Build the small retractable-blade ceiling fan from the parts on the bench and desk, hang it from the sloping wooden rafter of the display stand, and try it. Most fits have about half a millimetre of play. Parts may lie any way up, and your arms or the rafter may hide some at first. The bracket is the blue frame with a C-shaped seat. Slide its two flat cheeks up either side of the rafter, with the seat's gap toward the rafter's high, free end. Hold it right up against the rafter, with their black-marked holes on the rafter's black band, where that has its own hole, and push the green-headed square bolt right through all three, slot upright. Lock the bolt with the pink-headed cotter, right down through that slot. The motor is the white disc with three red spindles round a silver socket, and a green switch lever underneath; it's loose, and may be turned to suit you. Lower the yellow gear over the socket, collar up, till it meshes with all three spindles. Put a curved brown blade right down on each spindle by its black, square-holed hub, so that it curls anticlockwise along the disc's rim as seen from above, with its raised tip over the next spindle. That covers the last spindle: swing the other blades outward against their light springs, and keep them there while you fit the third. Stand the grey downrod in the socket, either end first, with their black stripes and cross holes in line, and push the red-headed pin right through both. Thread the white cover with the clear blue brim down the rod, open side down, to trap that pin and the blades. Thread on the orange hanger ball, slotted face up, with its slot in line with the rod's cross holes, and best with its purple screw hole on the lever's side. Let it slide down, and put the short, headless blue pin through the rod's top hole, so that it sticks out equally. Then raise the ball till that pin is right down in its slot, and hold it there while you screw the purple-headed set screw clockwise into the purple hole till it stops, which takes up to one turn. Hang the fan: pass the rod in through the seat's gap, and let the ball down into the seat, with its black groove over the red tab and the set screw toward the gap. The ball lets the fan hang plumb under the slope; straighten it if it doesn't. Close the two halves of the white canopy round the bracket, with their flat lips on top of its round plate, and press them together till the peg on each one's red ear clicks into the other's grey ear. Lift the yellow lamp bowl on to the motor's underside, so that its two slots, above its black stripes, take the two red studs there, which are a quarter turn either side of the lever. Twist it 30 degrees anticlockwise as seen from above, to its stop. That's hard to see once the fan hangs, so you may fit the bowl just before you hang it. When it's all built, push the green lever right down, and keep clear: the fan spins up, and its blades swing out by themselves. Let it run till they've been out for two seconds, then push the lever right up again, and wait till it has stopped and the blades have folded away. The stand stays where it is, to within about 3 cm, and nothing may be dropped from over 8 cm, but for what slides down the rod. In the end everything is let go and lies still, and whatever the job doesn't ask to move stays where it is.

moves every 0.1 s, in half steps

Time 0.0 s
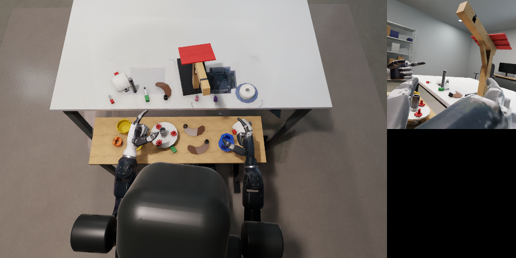C568 R536737346419474552557485581093e555762243 L458736355581460542453499588092e430764253

R526500497500504498500 L470500498500496502500
R554498495500508496500 L440500495500490504500
R570498492498512496500 L420500494500486508500
R546500494498508496500 L448504495498492506500
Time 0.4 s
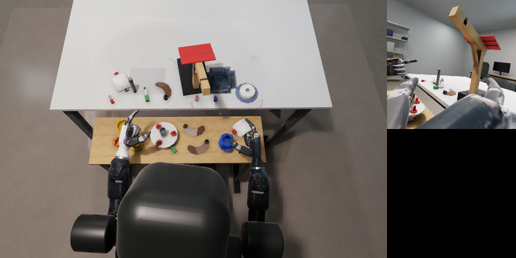C568 R545736345421474556561484578093e558761241 L448735355580462547448497585092e426763252

R544500494498510494500 L448504495498488506500
R558500495498514494500 L436502493498484508500
R572498494498518494500 L421502492499480510500
R548500495498512496500 L446504495498486508500
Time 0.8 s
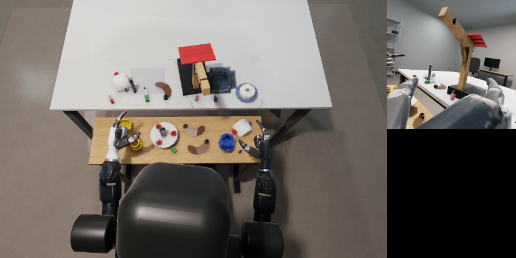C568 R554736344426477563567483573093e561760239 L437735354577466554441494580092e421763249

R546500494498512496500 L448504495498484508500
R558500493498516494500 L436502493499480510500
R574500492496520492500 L419502492499476512500
R548500495496512494500 L446504493498484508500
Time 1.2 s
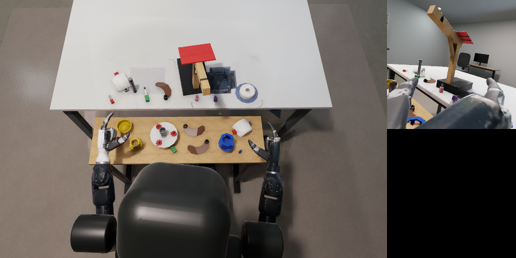C568 R565736343431481570573482566093e564759237 L425735353572471563432491573092e418762247

R546498496498512496500 L448502493498486506500
R558498493498514494500 L438500493498484508500
R566498493498518494500 L426500494499480510500
R548500495498512496500 L446502495498486508500
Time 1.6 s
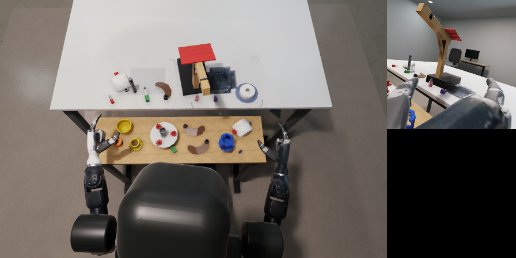C568 R574735342437483576578480560093e567758236 L414735352566475570426487566092e414761245

R538502496498508498500 L456504494500490506500
R538500496498506498500 L460502496500492504500
R538500496498506496500 L458502496500492504500
R532500496500506496500 L466502496500494502500
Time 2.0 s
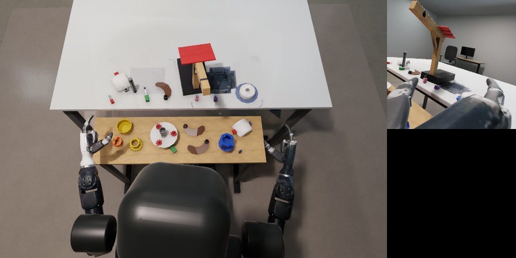C568 R580736342440485578580480557093e569758235 L407735351564477573423485562092e412760244

R526498497 L472502497500496502500
R520498499 L478500497
R518498499500504498500 L480500497500496502500
R518498499 L482500497
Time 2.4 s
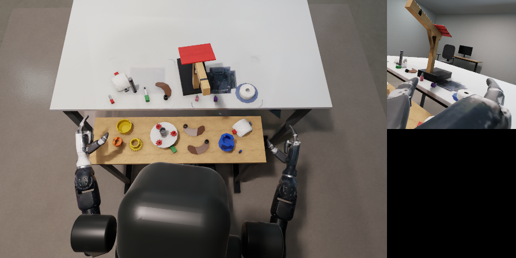C568 R584736341441485580581480556093e570757235 L403735351563477575422484561092e410760244

R518496497 L482500497
R518496497 L480500497500496500500
R510496499 L488500499
R506498500 L494502498
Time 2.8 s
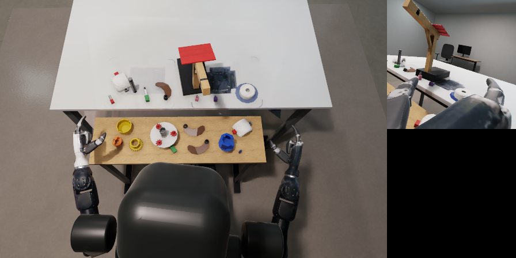C568 R586736341442486580581480555093e571757235 L401735351562478575421484560092e409759244

hold
hold
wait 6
L514500501497508514500
L528502503495518526500
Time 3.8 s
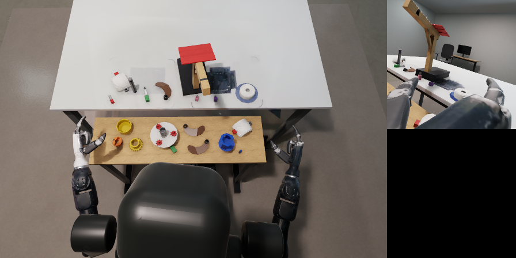C568 R586736341442486580581479555093e572757235 L402736351564482574424481561092e407758244

L532496502494524532493
L530488502494526534493
L526486505494524536494
L524486505494524536500
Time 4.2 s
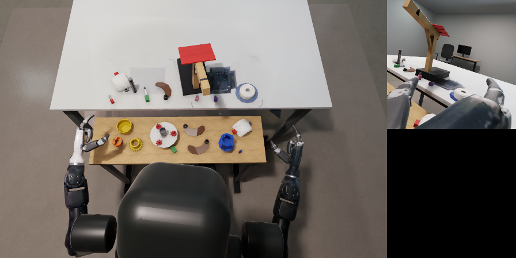C568 R586736341442486580581479555093e572757235 L407735351577500564440469573085e397754245

L524486505494526534495
L524486507494526536500
L522490507496524536500
L520492507496524536500
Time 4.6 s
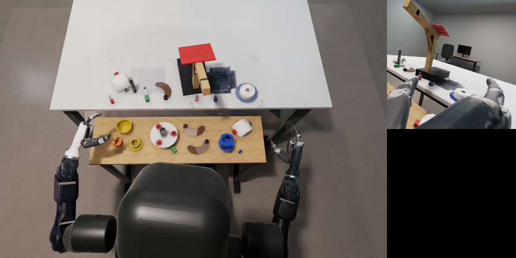C568 R586736341442486580581479555093e572757235 L412734351584521550460461583080e386747249

L522496505494526534493
L520498505496526534493
L520504507496524536495
L518508507496524536500
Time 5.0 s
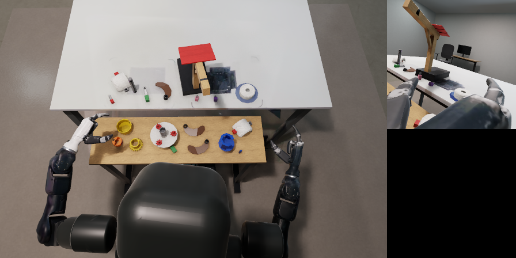C568 R586736341442486580581479555093e572757235 L416736351584542534484459590072e378740255

L518512507496524534495
L516516507496524534500
L518520507496524534495
L518522507496524534500
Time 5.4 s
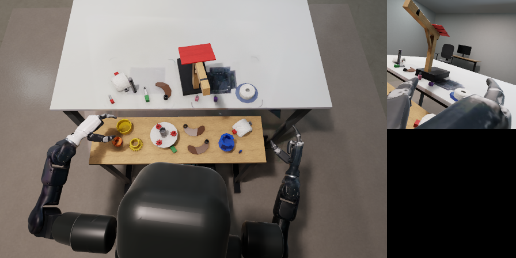C568 R586736341442486580581479555093e572757235 L420741352576562519508462592065e373734262

L518526507496526534500
L519530509496526534500
L517536509496524534495
L517538509496524532495
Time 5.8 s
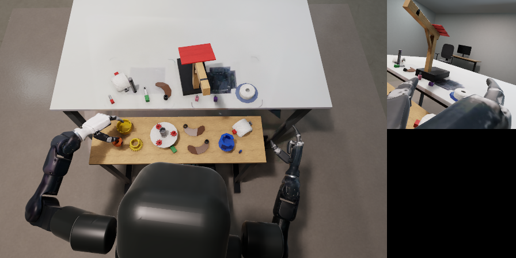C568 R586736341442486580581479555093e572757235 L423749352562578504532470590060e371730270

L518544507496524532500
L519548509498524532500
L522554507496524532500
L526560507496524530500e515488551
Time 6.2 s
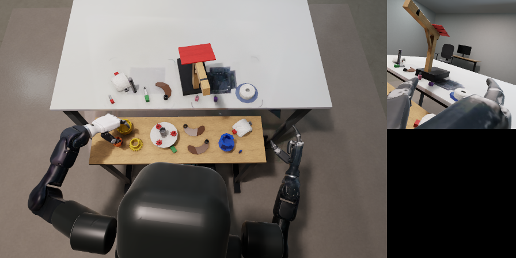C568 R586736341442486580581479555093e572757235 L426761352542591492551484584059e373728278

L526560507497524526500e515488549
L518552507497520524500
L514540507499514520500
L512522505499510510500
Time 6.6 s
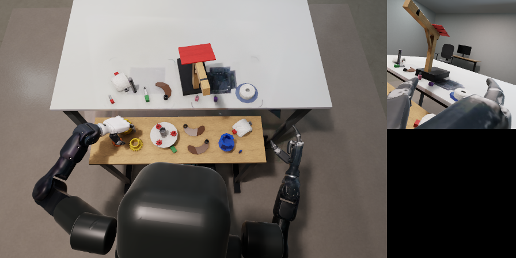C568 R586736341442486580581479555093e572757235 L429772352527595487562494578059e375727285

L510520501498506506500e501488518
L506522502500504506500e497484514
L504522502500504506500
L498516504
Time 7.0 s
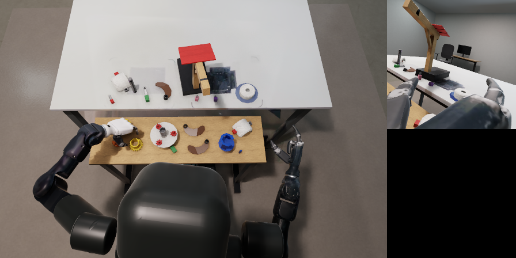C568 R586736341442486580581479555093e572757235 L430776351524596485565496576059e376726287

L502514502500500504500
L506514500e497486512
L506516500500502504500e497484514
L500514502500504506500
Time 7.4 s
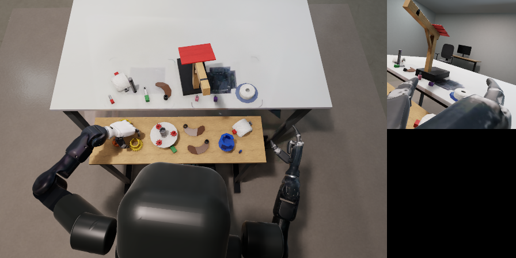C568 R586736341442486580581479555093e572757235 L431780351522596484566498575059e376725288

L498506506
L500502504
Le496490506
Le496490506
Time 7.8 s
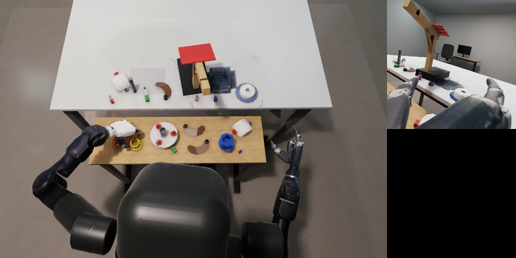C568 R586736341442486580581479555093e572757235 L431781351521596484566498575059e376725288

L498498504
L498496506
hold
hold
